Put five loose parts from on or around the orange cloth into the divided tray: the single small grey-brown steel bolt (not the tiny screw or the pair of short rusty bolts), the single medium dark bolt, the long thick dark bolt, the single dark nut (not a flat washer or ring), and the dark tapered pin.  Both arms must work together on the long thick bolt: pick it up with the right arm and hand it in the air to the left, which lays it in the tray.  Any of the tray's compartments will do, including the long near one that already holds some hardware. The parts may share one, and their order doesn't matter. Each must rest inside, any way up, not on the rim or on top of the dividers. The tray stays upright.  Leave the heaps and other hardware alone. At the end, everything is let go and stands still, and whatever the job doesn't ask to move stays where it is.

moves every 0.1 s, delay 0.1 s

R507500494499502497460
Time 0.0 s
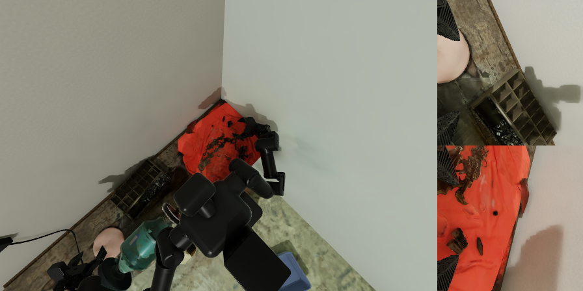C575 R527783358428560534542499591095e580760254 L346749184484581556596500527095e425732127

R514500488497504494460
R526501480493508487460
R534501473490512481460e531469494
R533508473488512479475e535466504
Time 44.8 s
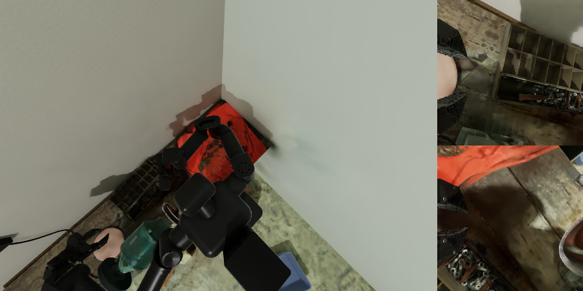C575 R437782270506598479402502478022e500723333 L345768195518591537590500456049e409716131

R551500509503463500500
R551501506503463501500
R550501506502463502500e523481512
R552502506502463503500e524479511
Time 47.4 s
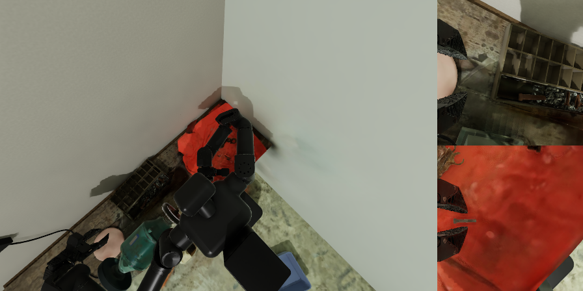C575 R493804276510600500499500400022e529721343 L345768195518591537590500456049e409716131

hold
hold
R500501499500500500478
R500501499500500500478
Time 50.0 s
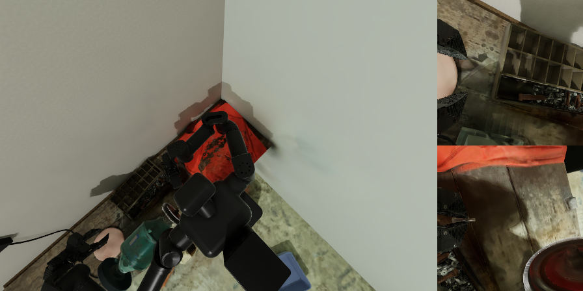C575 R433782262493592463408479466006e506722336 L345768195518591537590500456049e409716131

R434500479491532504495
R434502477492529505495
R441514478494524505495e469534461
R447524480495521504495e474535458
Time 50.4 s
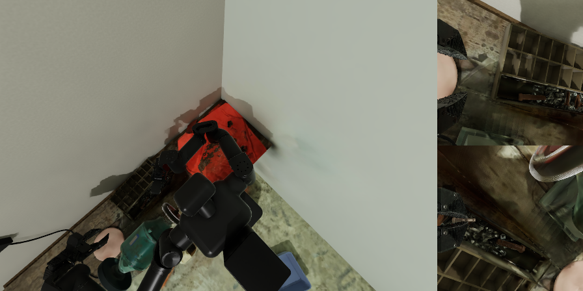C575 R405783256468587463405471514006e495732326 L345768195518591537590500456049e409716131

R473533485496512501495
R493534491498503500495
R501528498
R501520500
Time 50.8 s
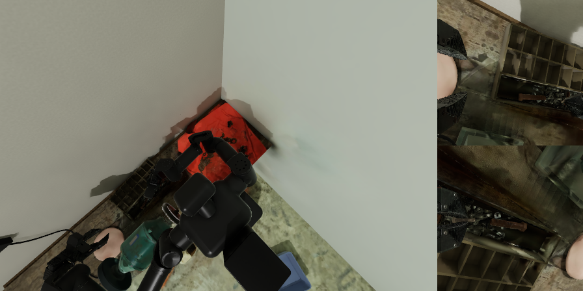C575 R395795251460585465409469529006e490741316 L345768195518591537590500456049e409716131

R500509502
R500504502
hold
hold
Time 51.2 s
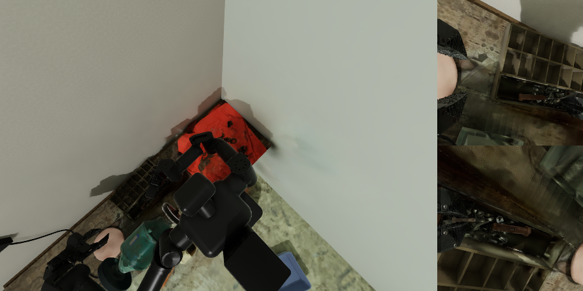C575 R395799251460585464409470529006e491743315 L345768195518591537590500456049e409716131

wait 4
R500500501500500500514
R500500501500500500510
R500500500500500500508
hold
hold
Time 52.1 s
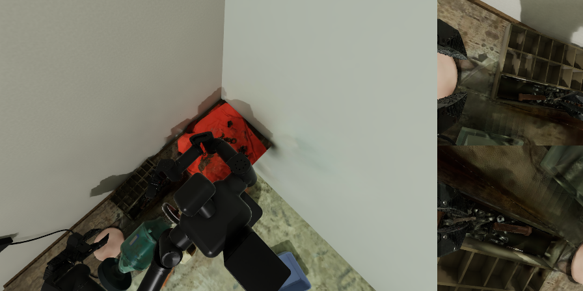C575 R395799251460585465409469529014e491743316 L345768195518591537590500456049e409716131

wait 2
R500488500
R500476500
R504452503500500501535
R509437508500500501535
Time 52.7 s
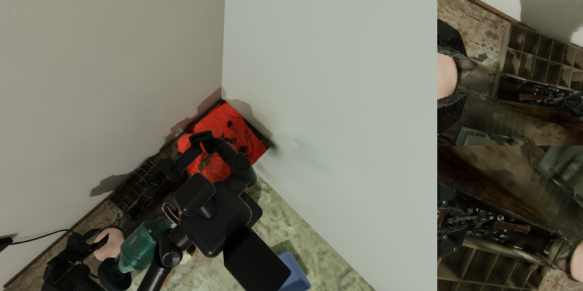C575 R396793252461585465409471530019e491741317 L345768195518591537590500456049e409716131

R523449526500499502527
R538469542500499502511
R539489543
R531496533
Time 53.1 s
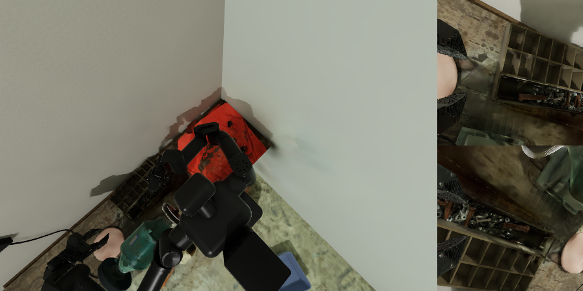C575 R407777263460585464409470528049e498734327 L345768195518591537590500456049e409716131

R518500516
R506499505
R501498498
R501498498
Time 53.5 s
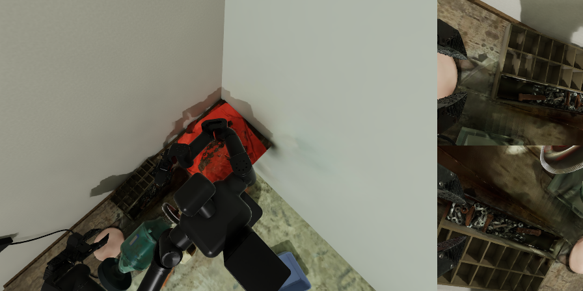C575 R413777269460585465409469529050e507734332 L345768195518591537590500456049e409716131

R501498498
R501498498
R501498498
R501498498
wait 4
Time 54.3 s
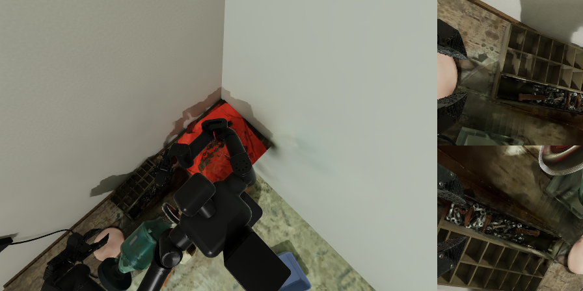C575 R413776269460585464409469529050e507734332 L345768195518591537590500456049e409716131

hold
hold
hold
hold
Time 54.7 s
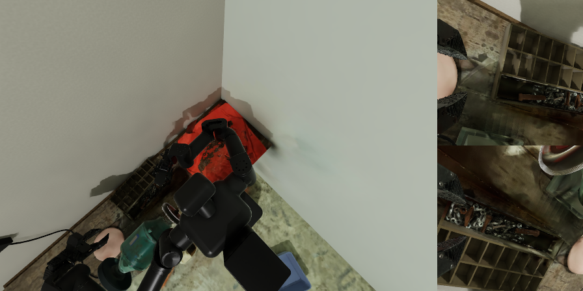C575 R413776269460585464409470529050e507734332 L345768195518591537590500456049e409716131

hold
hold
hold
hold
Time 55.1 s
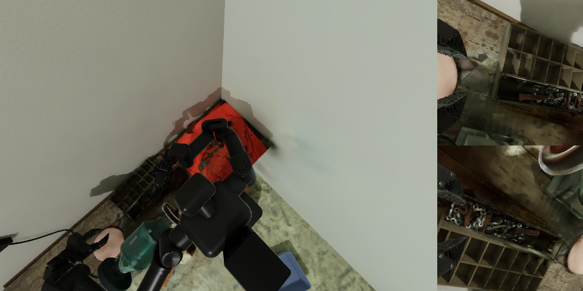C575 R413776269460585464409470529050e507734332 L345768195518591537590500456049e409716131

done
